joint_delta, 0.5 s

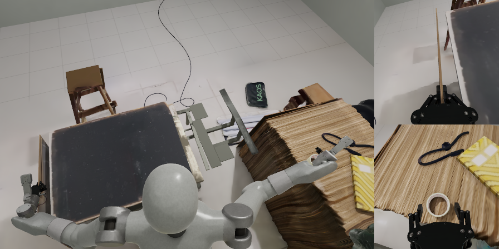R joints 39 32 55 -71 -48 68 39, 375 -796 211, 43 -57 -70, -79 -61 1, 70. L joints 5 40 -61 -46 10 8 -50, 269 794 30, 74 34 -58, 31 -94 -15, 5. Camera -98 -23 1304, 52 -2 -86, -1 -100 2

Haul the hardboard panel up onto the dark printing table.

R500500500500500500500501 L462585509650495452479495
